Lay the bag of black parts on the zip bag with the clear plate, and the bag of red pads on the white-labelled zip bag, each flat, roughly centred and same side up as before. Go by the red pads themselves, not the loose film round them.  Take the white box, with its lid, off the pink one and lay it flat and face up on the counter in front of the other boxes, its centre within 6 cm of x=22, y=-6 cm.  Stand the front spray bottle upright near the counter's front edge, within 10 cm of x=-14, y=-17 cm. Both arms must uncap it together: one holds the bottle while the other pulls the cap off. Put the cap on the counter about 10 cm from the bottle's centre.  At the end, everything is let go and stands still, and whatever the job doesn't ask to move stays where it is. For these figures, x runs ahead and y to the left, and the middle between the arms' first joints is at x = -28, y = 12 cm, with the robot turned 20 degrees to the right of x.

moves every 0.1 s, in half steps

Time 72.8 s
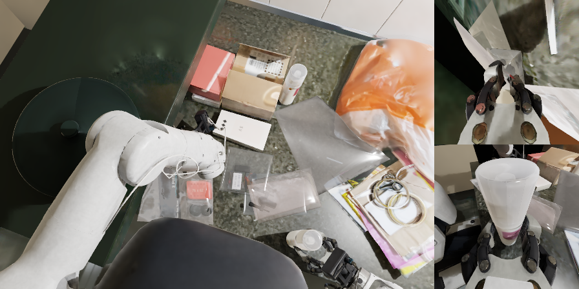C573 R558724247426523564566501576055e613642165 L459742328447570548533569435000e464626283

L541502521495518491500
L547502511492524493500
L539502497488528499500
L533502480485530506500
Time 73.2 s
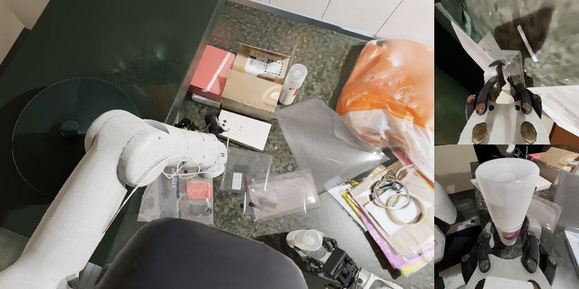C573 R558724247426523564566501576055e613642165 L466742330457574551524565428000e464624282

L528500471482532509500
L525500471483534511500e503486496
L523500472483534511500e497490499
L520502466482532509500
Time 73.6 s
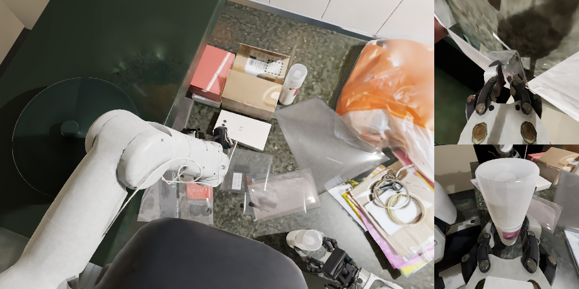C573 R558724247426523564566501576055e613642165 L471742325464577552498555417000e466621281

L520502466483532511500
L522502465486534512500
L521502468486534512500e496492500
L515502474487526509500e485496510
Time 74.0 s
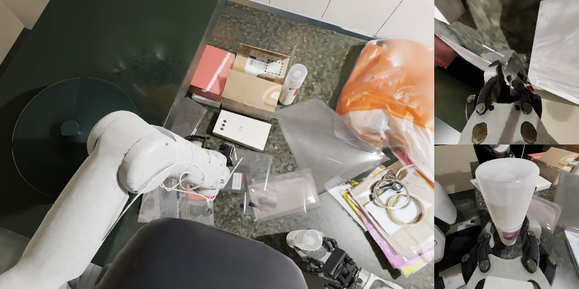C573 R558724247426523564566501576055e613642165 L475742320470580553473546415000e467618279

L512504475489516506500
L516470480495510503500
L523436483
L517448498e479464502
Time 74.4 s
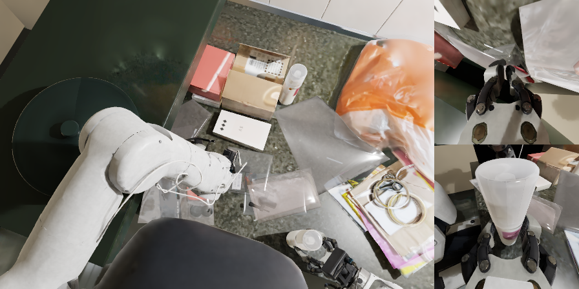C573 R558724247426523564566501576055e613642165 L478736316472581552467542416000e466613279

L507482505e481490510
hold
hold
L500500500
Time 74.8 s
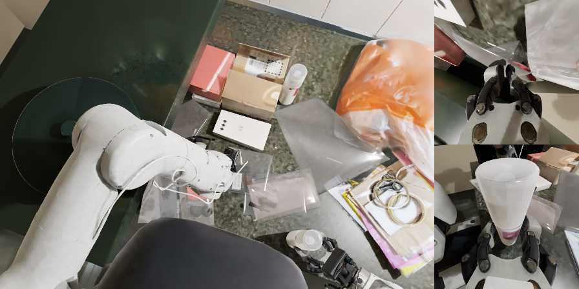C573 R558724247426523564566501576055e613642165 L479735316472581552467542416000e464612280

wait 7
L498498501496496500540
L498496501492494498540
L500492504484486495540
L501488506477480492540e453496523
